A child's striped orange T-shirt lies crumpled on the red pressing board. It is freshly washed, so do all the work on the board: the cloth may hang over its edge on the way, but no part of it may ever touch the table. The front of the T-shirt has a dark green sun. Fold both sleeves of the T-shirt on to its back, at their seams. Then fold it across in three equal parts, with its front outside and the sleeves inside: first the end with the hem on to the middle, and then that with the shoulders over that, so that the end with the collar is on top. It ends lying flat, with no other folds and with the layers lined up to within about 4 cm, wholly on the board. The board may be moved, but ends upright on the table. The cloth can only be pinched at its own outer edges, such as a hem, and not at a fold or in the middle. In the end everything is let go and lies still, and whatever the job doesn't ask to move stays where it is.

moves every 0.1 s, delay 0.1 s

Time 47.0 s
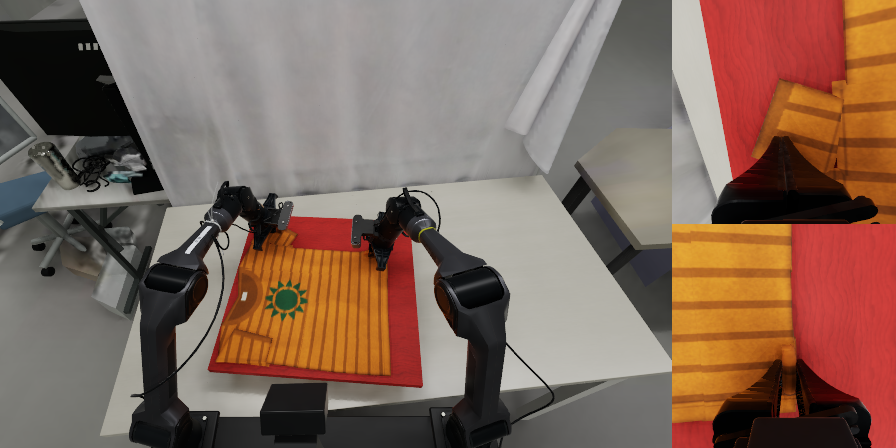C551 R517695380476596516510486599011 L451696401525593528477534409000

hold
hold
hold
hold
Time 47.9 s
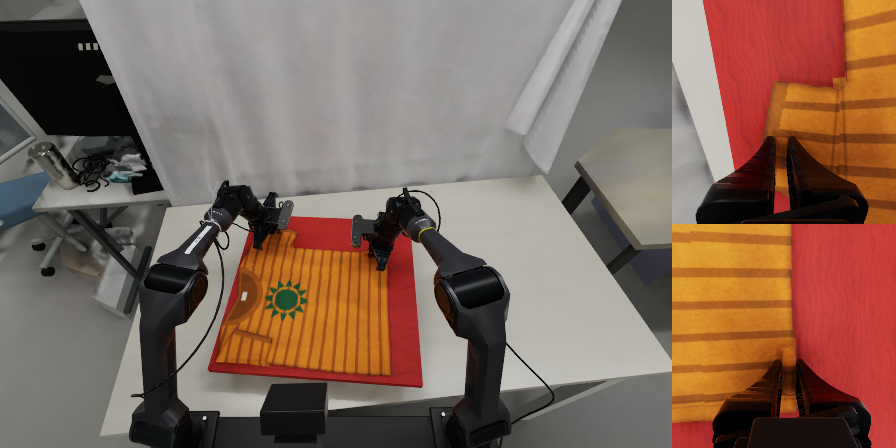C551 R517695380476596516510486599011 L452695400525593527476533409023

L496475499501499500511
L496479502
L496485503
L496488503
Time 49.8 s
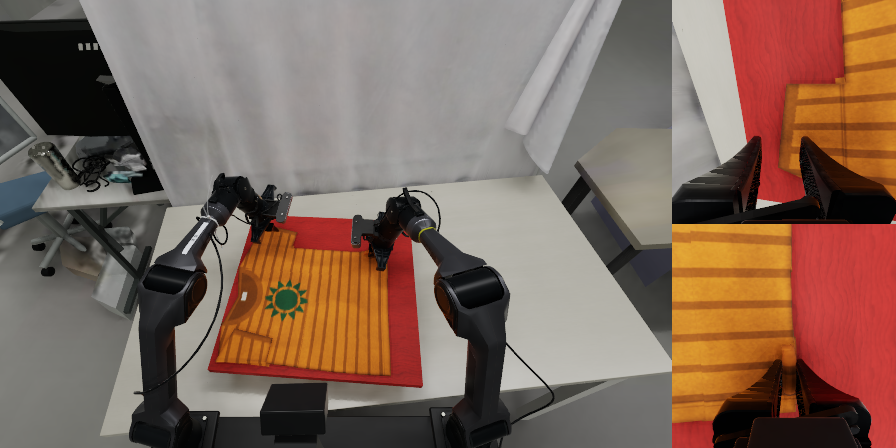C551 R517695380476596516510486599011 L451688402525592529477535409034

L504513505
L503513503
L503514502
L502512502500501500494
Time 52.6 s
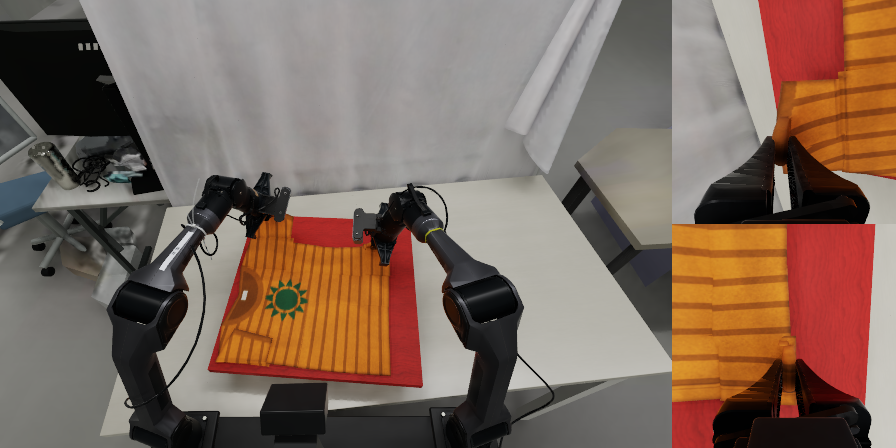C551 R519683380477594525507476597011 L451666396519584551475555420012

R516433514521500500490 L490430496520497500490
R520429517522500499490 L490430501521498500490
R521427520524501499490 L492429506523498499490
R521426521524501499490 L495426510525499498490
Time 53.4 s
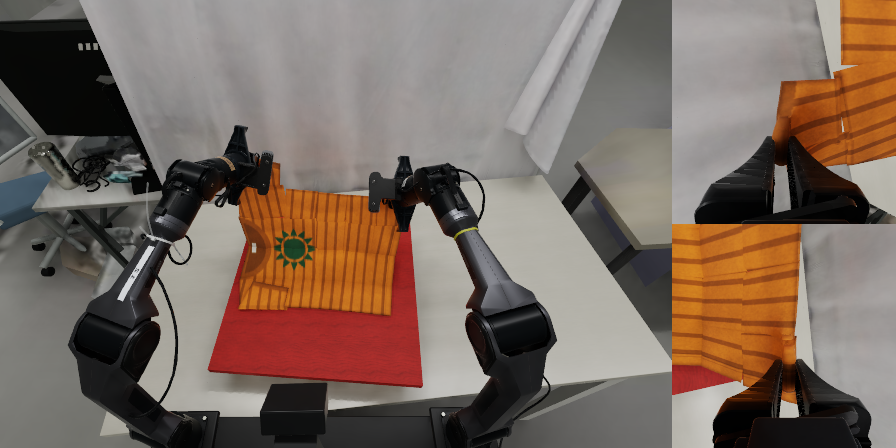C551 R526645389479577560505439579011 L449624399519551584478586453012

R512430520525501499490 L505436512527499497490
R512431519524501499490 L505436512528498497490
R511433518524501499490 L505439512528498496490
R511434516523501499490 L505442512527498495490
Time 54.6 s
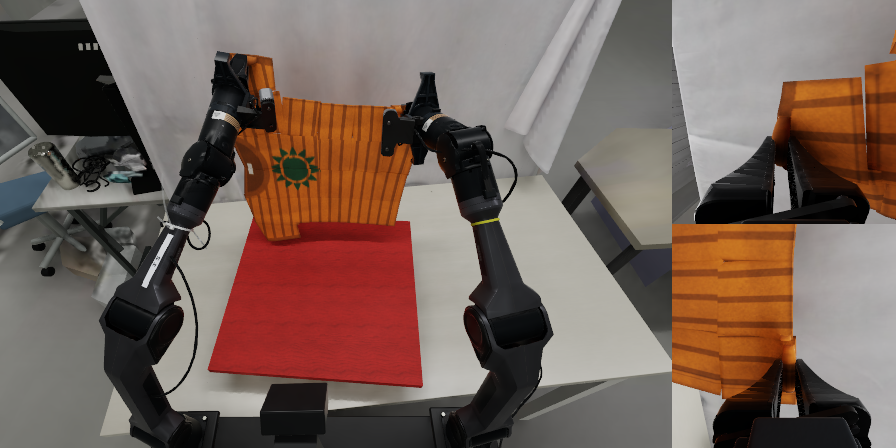C551 R531593401479527594502404527011 L452570408513467593486593535012

R505482502507501501490 L501491497504500499490
R504487502505501501490 L501496500
R504487502505501501490 L501497500
R504486501505501501490 L500497500
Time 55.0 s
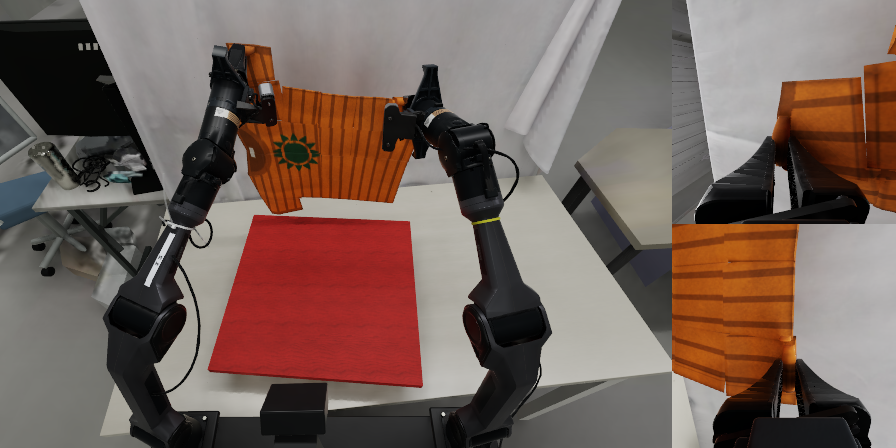C551 R531592402480525595501403526011 L453569408513465593487592537012

R504488501504501501490 L500496499
R504491500503501501490 L499496499
R502495500 L500498499
hold
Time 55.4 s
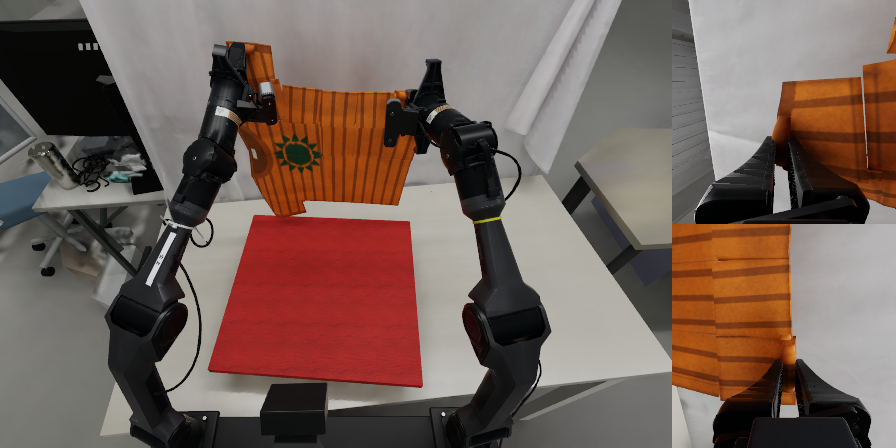C551 R532589402480521596502403522011 L453568408512464592488592538012

hold
hold
hold
hold
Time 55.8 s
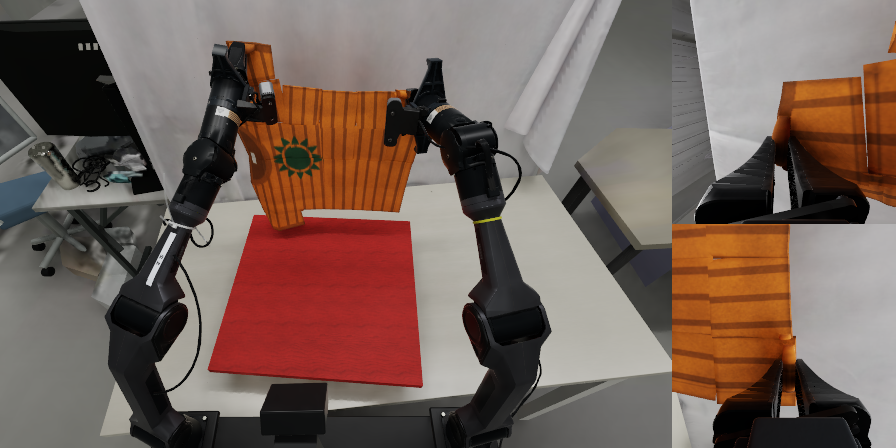C551 R532589402481521596503402522011 L453568408512463592488592538012

hold
hold
hold
hold
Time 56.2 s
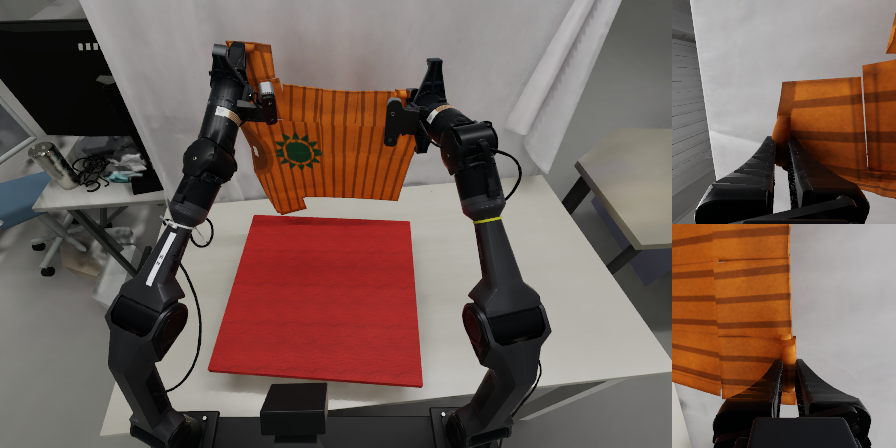C551 R532589402481521596503402522011 L453568408512463592488592538012

hold
hold
hold
hold
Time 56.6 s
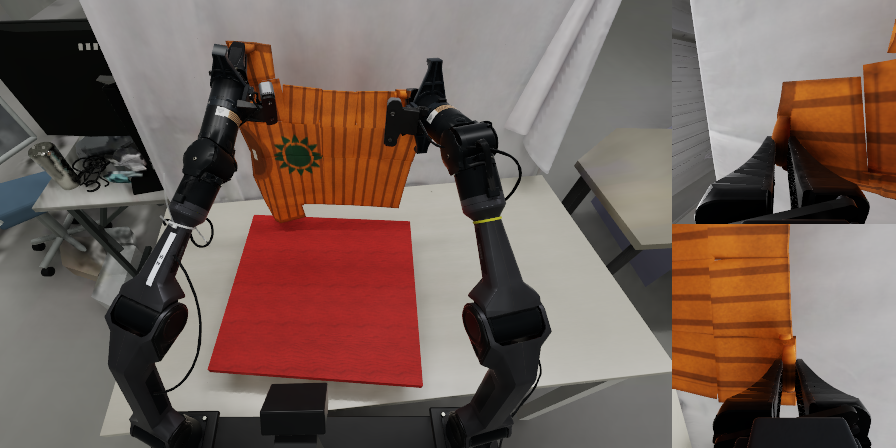C551 R532589402481521596503402522011 L453568408512463592488592538012

hold
hold
hold
hold
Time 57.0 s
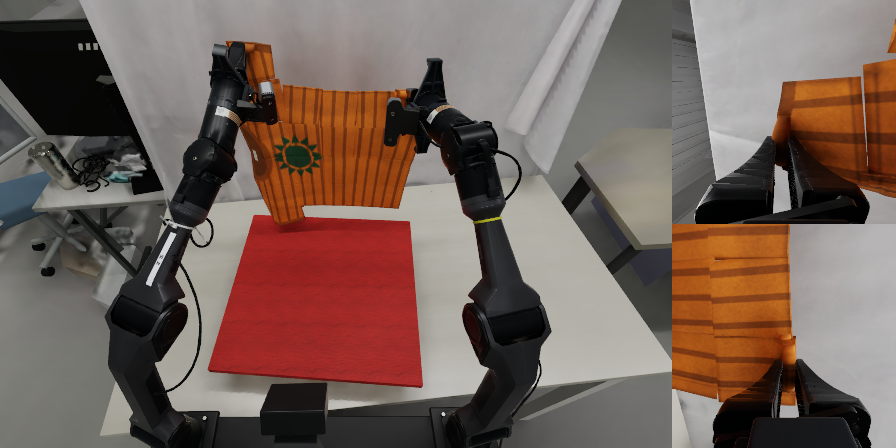C551 R532589402481521596503402522011 L453568408512463592488592538012

hold
hold
hold
hold
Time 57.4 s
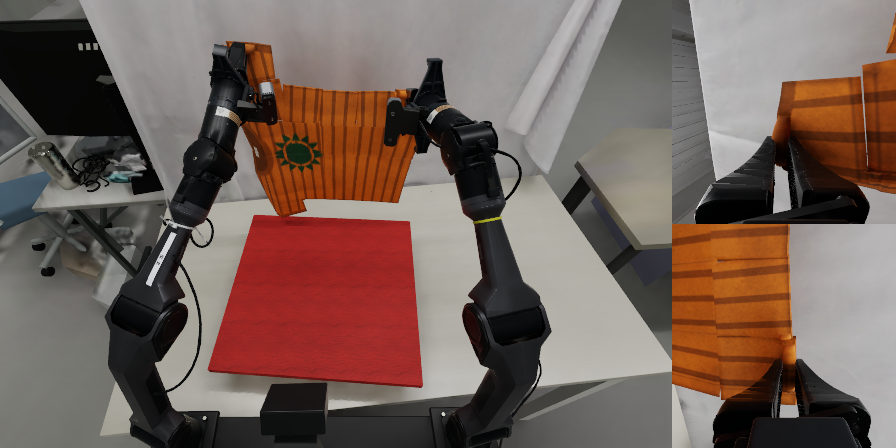C551 R532589402481521596503402522011 L453568408513463592488592538012

hold
hold
hold
hold
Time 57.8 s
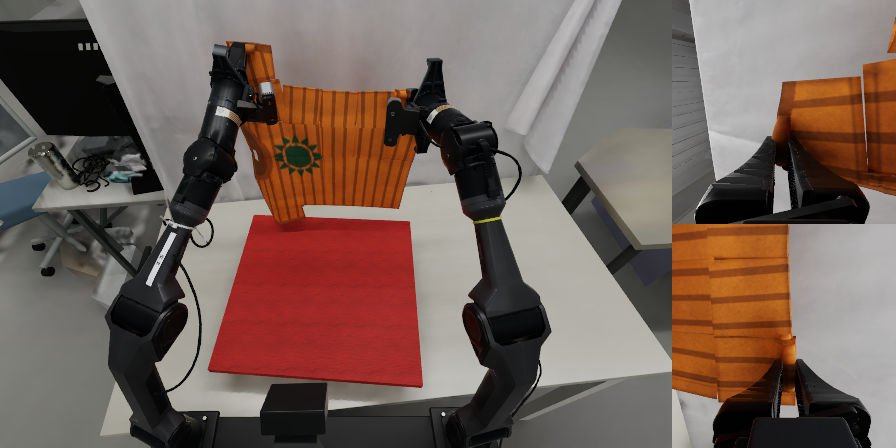C551 R532589402481521596503402522011 L453568408513463592488592538012

hold
hold
hold
hold
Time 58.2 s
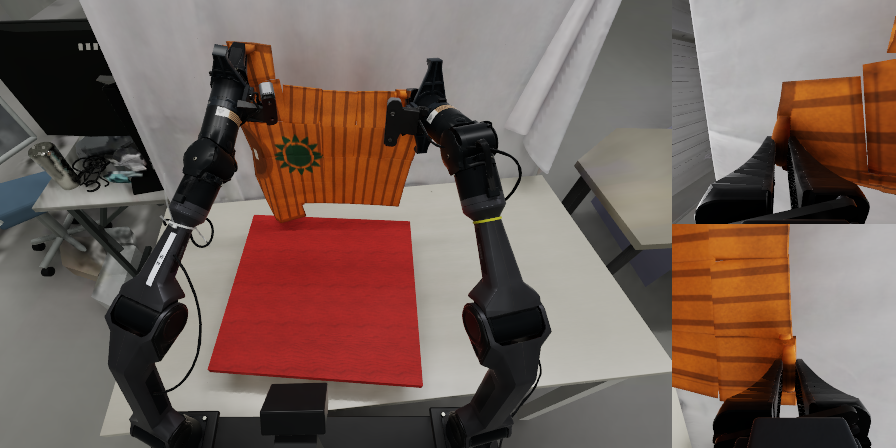C551 R532589402481521596503402522011 L453568408513463592488592538012

hold
R499510488497499500490 L499509488495502501490
R498519477493499499490 L497518476489504503490
R498515479494499500490 L498513478491503502490
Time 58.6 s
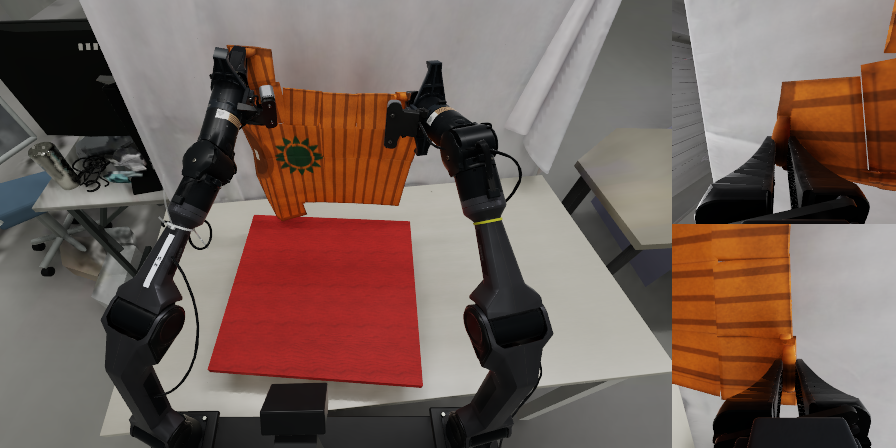C551 R533593400481525595502403526011 L453572406514470594486594532012

R498516477494500500490 L498513474490503502490
R499523474492500500490 L498519472487502502490
R499522478493500500490 L498519478487501502490
R499527482492500500490 L498525482485501502490
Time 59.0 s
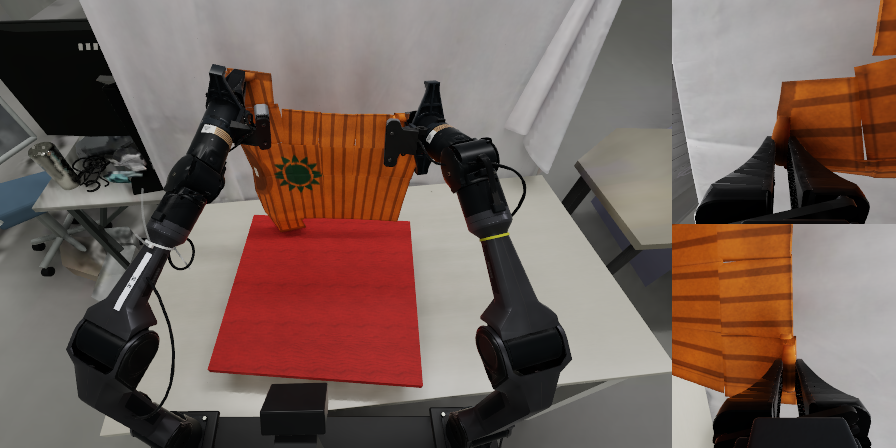C551 R532598394480531593502405532011 L452577398517481597485597521012

R500532485491501501490 L498531484483500503490
R500532482491501501490 L498532481483500503490
R499529479492501501490 L498528478483501503490
R498521475494500500490 L498520474485501502490
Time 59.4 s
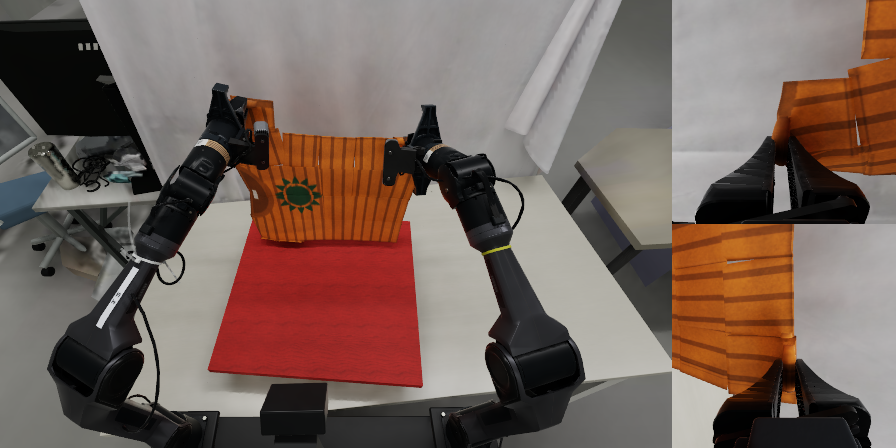C551 R532609389481541589502409542011 L452588393517501599482598502012

R498516472495500501490 L498515471487501501490
R499514465495500501490 L498513465488501500490
R499515460494500501490 L497513460488501501490
R499515459493500501490 L497512461488501500490
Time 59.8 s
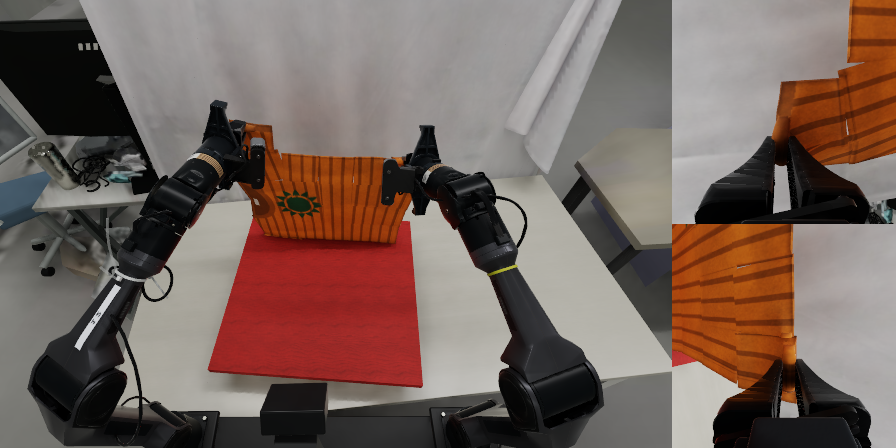C551 R531614380481546587503412547011 L451594383517518597481597486012

R499521461492500500490 L498517463488500500490
R499527463491500500490 L498523464488500500490
R500528468492500500490 L499523470489499500490
R500531471491501500490 L497525473490499500490
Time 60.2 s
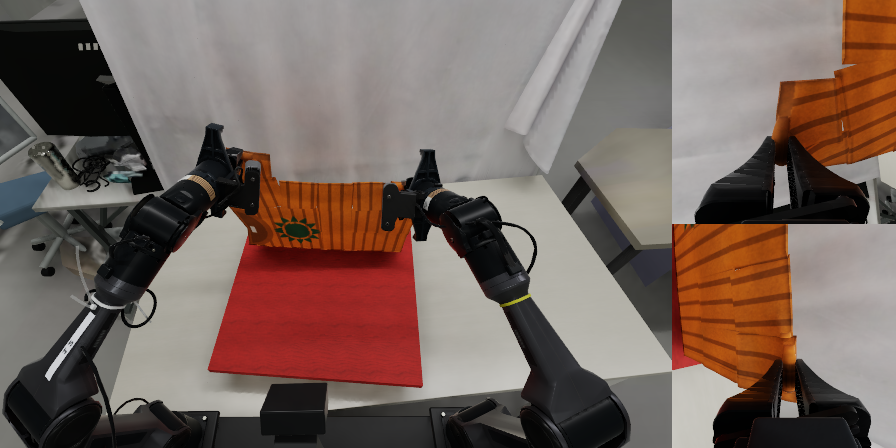C551 R530620368480552583503416554011 L451601370517532593480594472012

R500534472491501500490 L497528474490498500490
R501531476492501500490 L497525478491499500490
R501530473492501500490 L497525476492499499490
R500530469492501500490 L497525472493500498490
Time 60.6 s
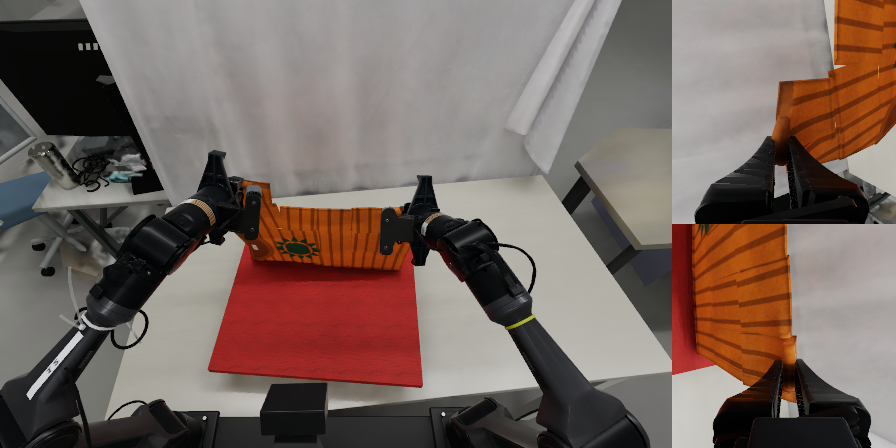C551 R529631359480559578504421561011 L450611361515544589480589459012

R500532465491500500490 L497526467494501498490
R501523474493501500490 L497517477496500498490
R501524473493501499490 L497517477496500498490
R501526470493501500490 L498520474495500498490
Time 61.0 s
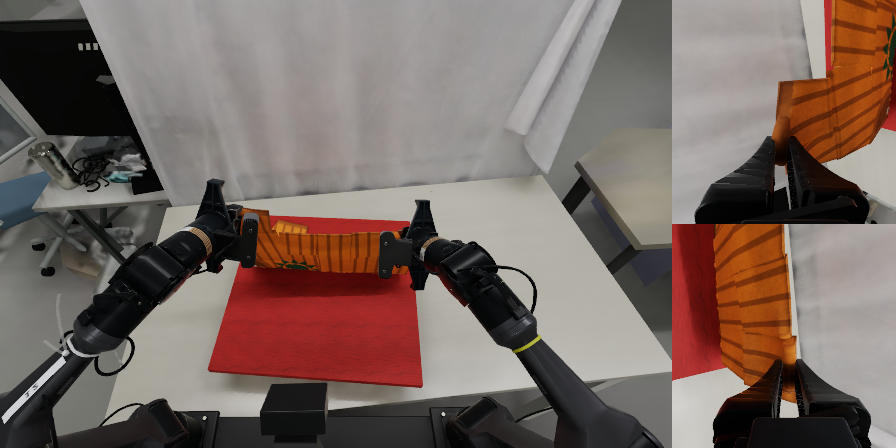C551 R528637351480564574505425566011 L449618352516549586482587454012

R501531465492500500490 L497525468494501498490
R502524474493501500490 L497518477495500499490
R502524474493500500490 L498518477494501497490
R500526470492500500490 L498521473492502496490
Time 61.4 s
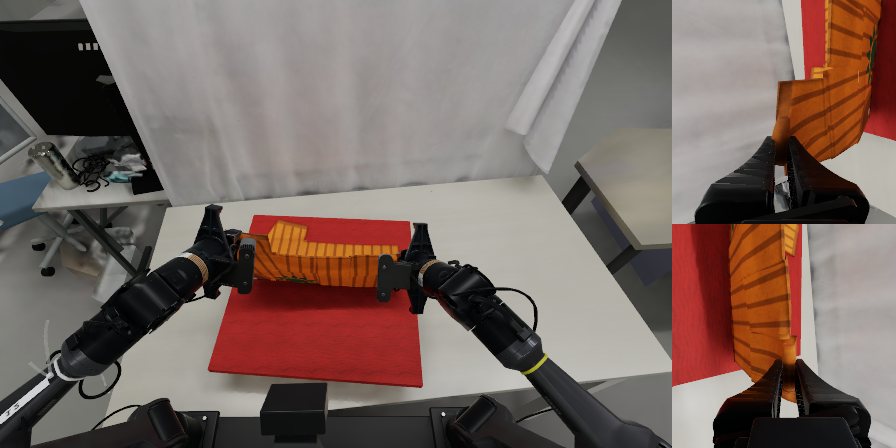C551 R527645342479569570505430571011 L448626343518554582483584448012

R500530465491500500490 L499526468490503495490
R502524473493501500490 L500520475492502496490
R502524474493501500490 L501521475491502495490
R501526471492500500490 L501524472490502494490
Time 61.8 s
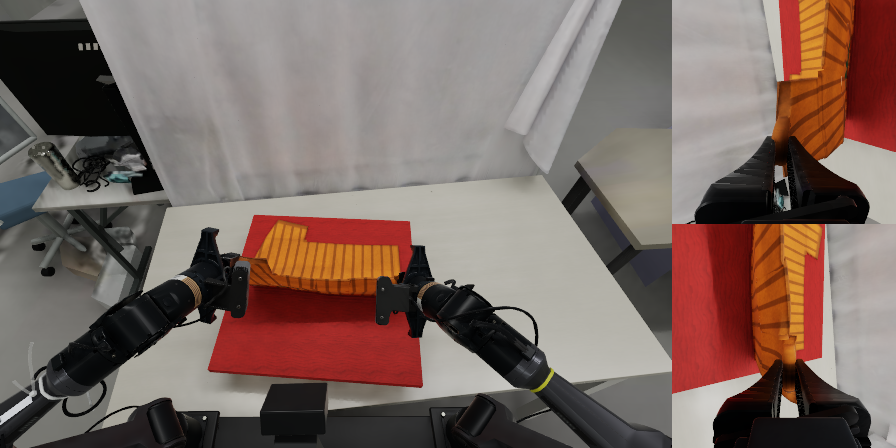C551 R526652332477574564506436576011 L448633334522561576485579441012

R500530466491500501490 L501528466488503493490
R502524474493500500490 L501521474491502495490
R503524475493501500490 L501523476490502495490
R502527473492500500490 L501527474489502495490
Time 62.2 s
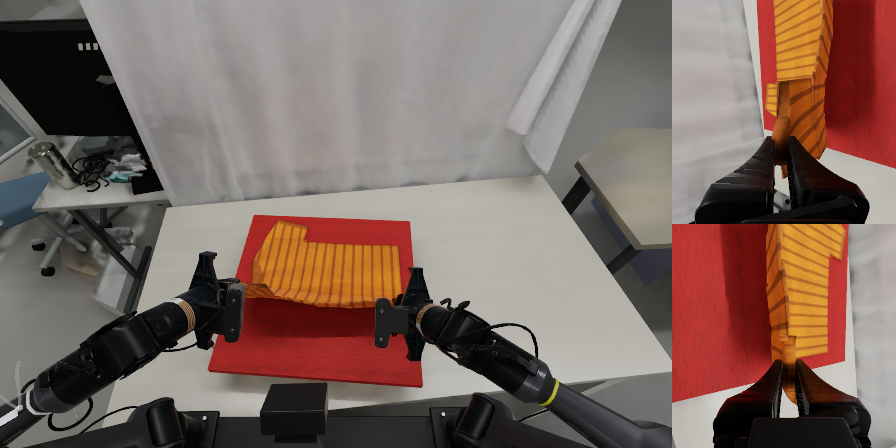C551 R524659324475577558506441581011 L447640325527566570488574434012

R502531470491500500490 L501531470487503494490
R503534469491500500490 L500533473487502497490
R504534471491501500490 L500532478488501499490
R505531474492501499490 L501529482489501500490
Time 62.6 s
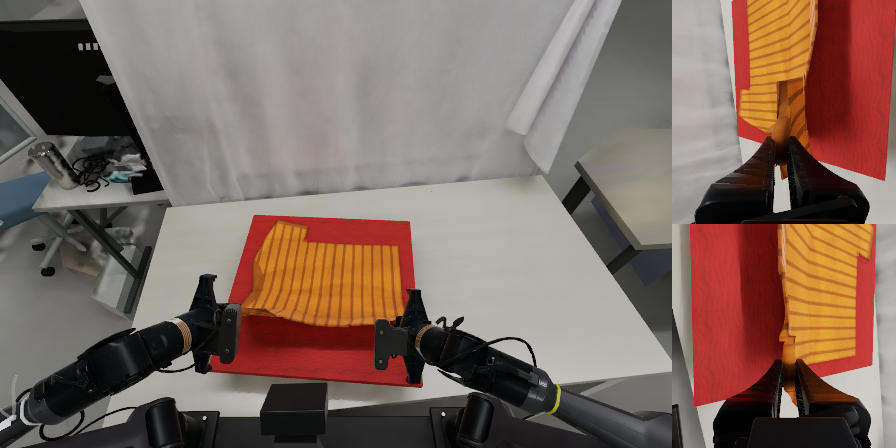C551 R523669314473582550506449586011 L447651316531574559489565425012

R505522482495501498490 L501520487492501500490
R505519486496501498490 L502517490494501500490
R506518489497501498490 L502515492495500500490
R506518490497500498490 L502514493496500500490
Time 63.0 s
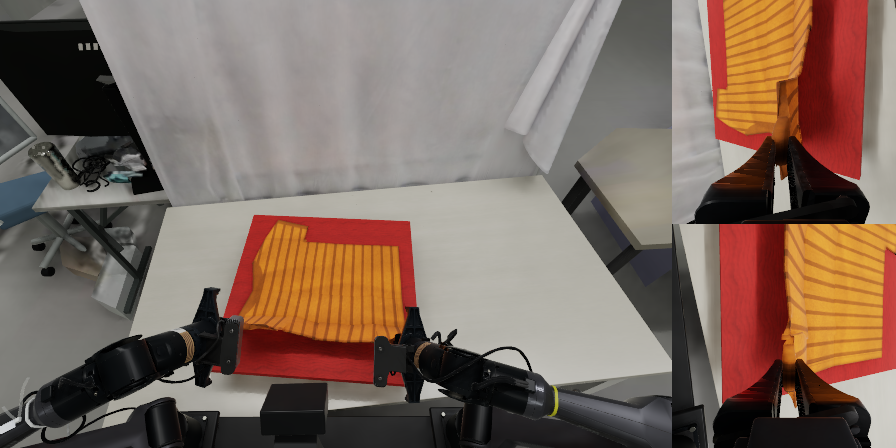C551 R523675308473585546506454589011 L446657313530579554489559420012

R506516491 L503512494497501499490
R504513492 L503510494497501499490
R503511493498500499490 L504508495498501498490
R503511494 L505507496498501498490
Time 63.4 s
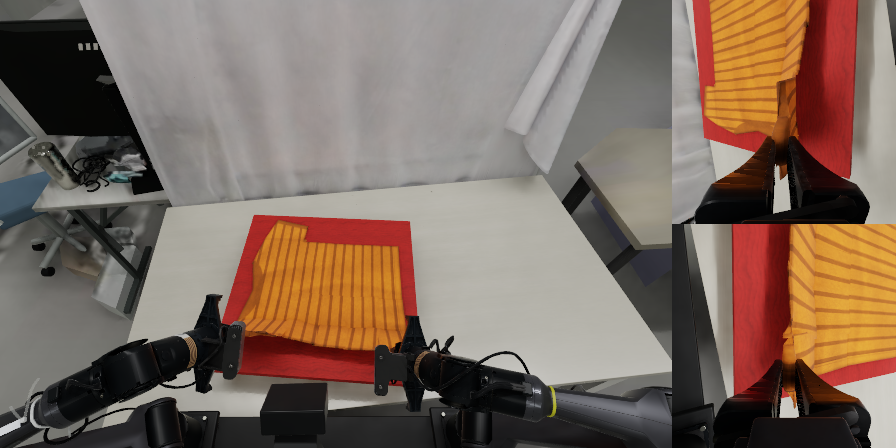C551 R523678306473586544506456589011 L445661311529581551488556418012

R504511494 L505507496498501498490
R503511494 L505506496498502498490
R503508496 L505504497498502498490
R503506498 L505501498
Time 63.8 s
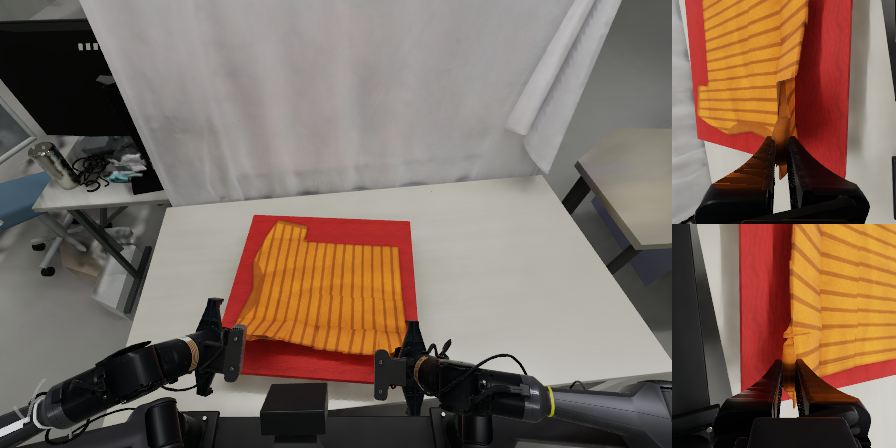C551 R523680304474586543506457590011 L446664310529582550488555417012

R504505499 L505500499
R504504499 L505499499
R504504499 L504499500
R504504499 L504499500
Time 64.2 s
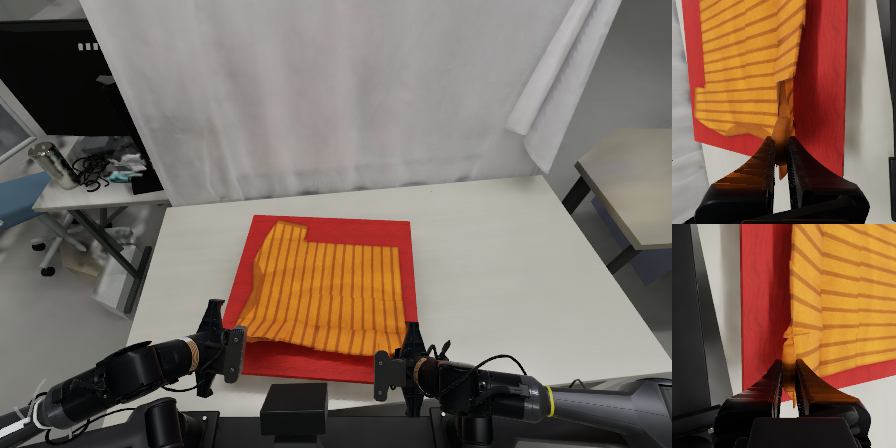C551 R524681304474586543506457590011 L446664310529582549488554417012

R503503500 L504499500
R502502500 L502500500
hold
hold
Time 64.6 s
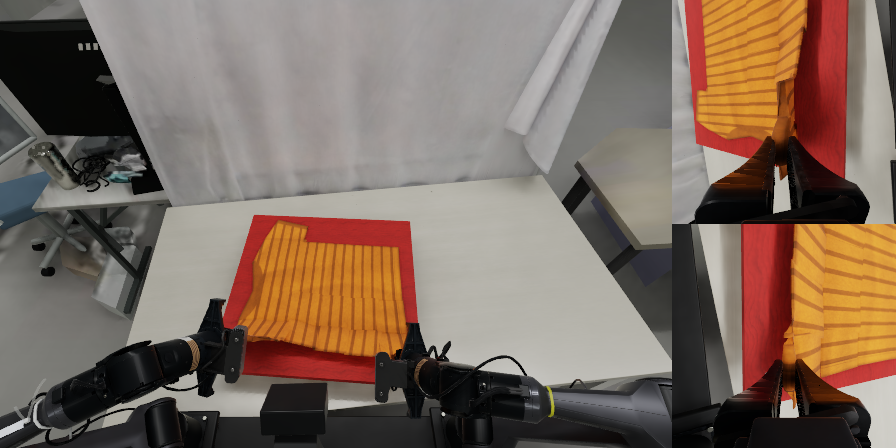C551 R524682304474586543506457590011 L447663310531581549488555417012

hold
hold
R501500500499500500526 L500513497
R501500500499500500525 L500527495
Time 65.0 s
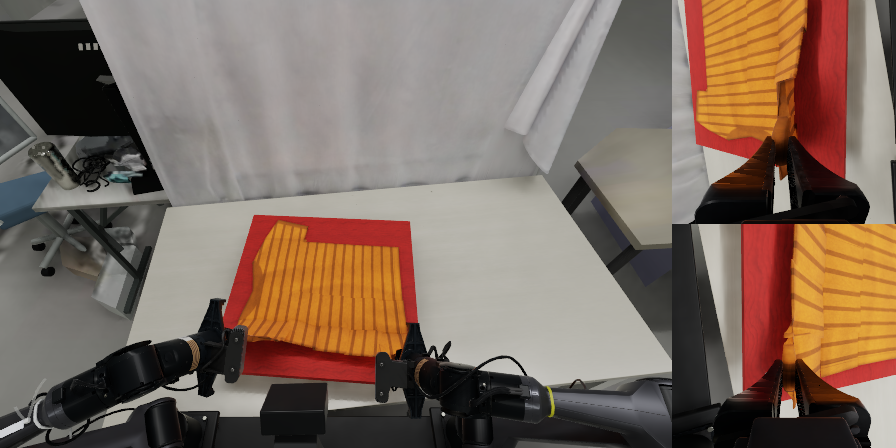C551 R524682304474586543506457590014 L447664310531582549487554417012

R500500500499499500518 L501534505
L501531516
L503522518
L504517518
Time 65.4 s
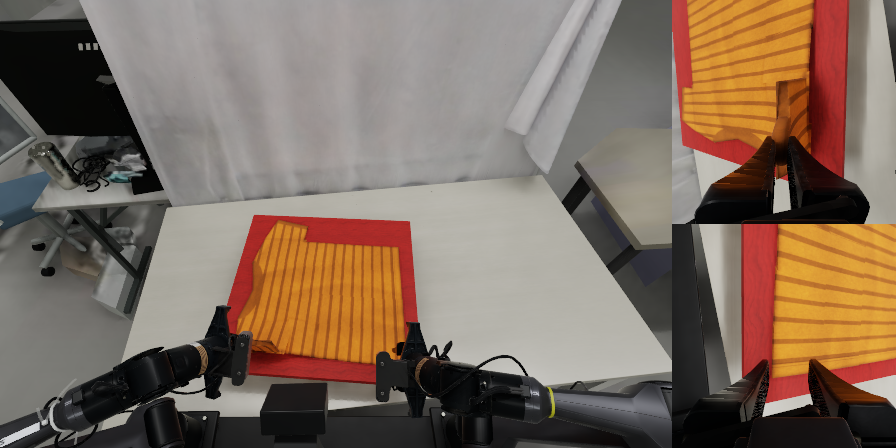C551 R525682304474587543505457590035 L446674312530582549488555417012

L504513517
L503511517
L503509514
L502508511
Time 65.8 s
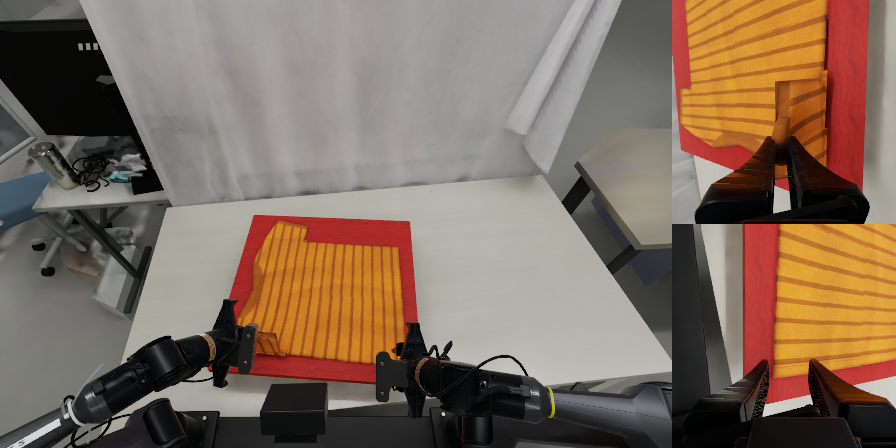C551 R524682304474587542505457590035 L447678318531581550488555417012

L502507509
L502507508
L502507508
L501507507
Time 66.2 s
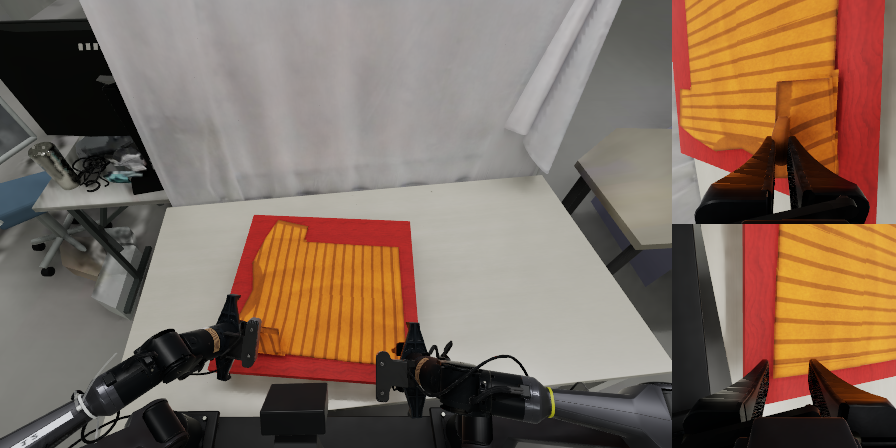C551 R524682304474587542505457590035 L448680321531581550488555418012

L501506506
L501505503500500500525
L500504502500500500525
L500503501499500501517
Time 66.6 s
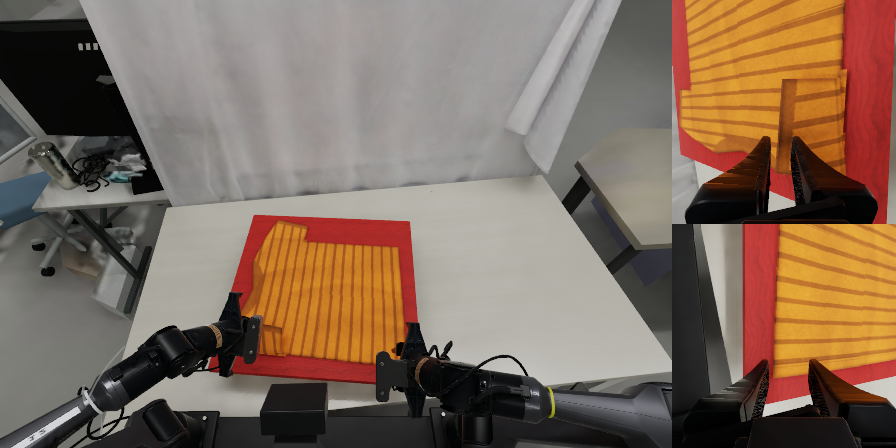C551 R524682304474587542505457590035 L448681323532581550488556418034

hold
hold
hold
hold
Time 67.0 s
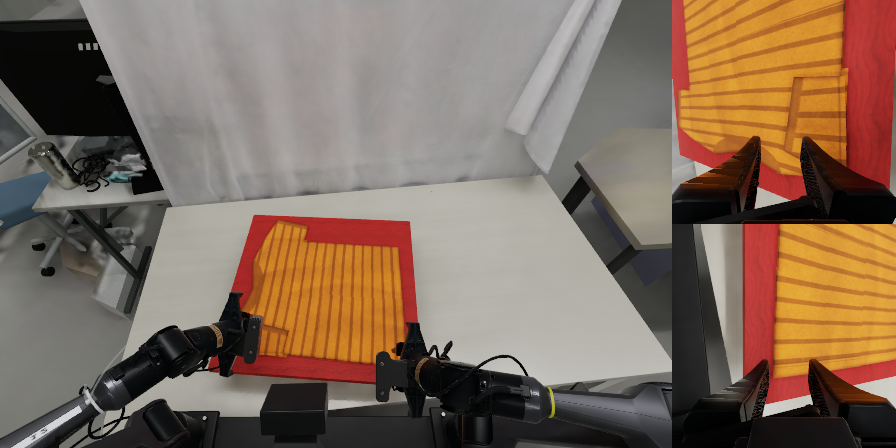C551 R524682304474587542505457590035 L448682323531581550487555418035

hold
hold
hold
hold
hold
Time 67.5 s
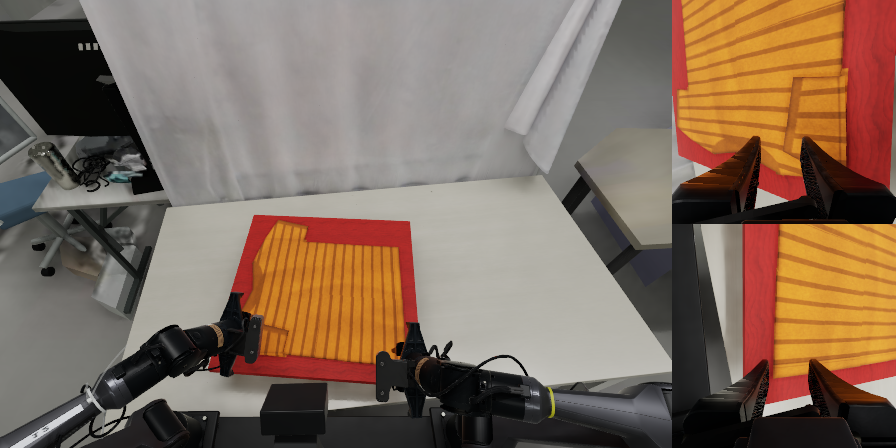C551 R524682304474587542505457590035 L448682323531581549487555417035

hold
hold
R502485497501500507500 L497485496
R503470494502501514500 L495471492
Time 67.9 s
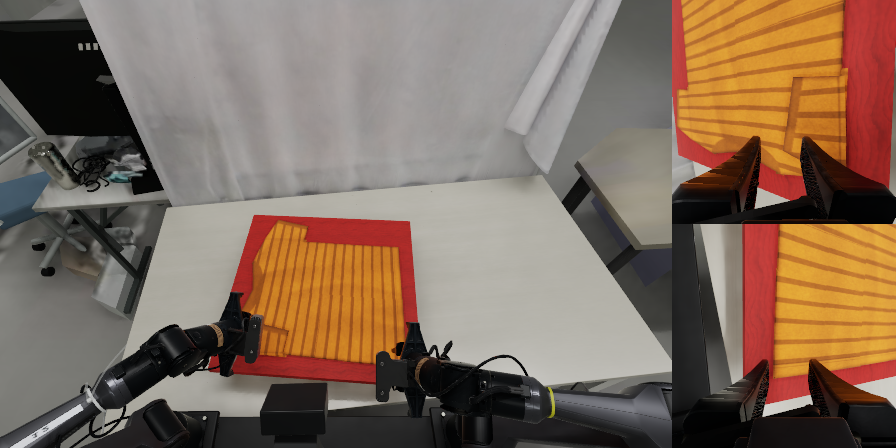C551 R524680304472586543506457590035 L448681323530582549487554417035

R501474505501503512500 L498474508
R499486517498506507500 L502482524499500500500
R496496522498505503500 L505490531
R491500524498503501495 L508497536498502501500
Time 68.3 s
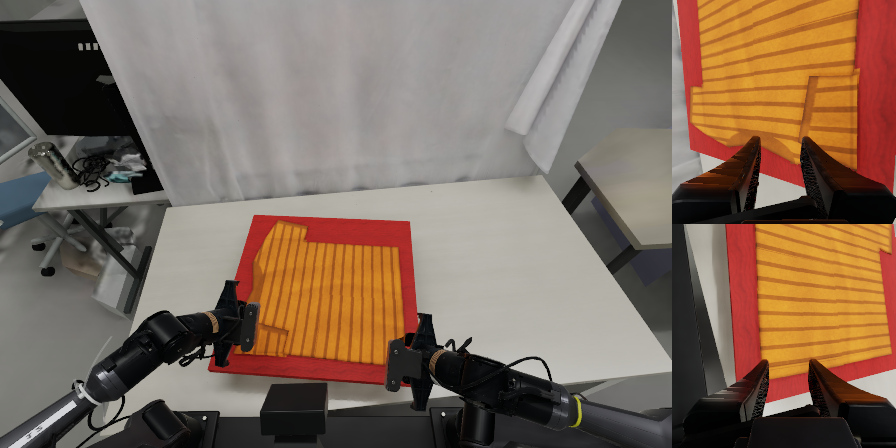C551 R525673307463581545516458589035 L447674327530582548487553416035

R489503526497504500495 L509499540
R489504528497504500500 L510499543500502500500
R488505529497504501500 L510500544500502500500
R488506529497505501500 L510499545
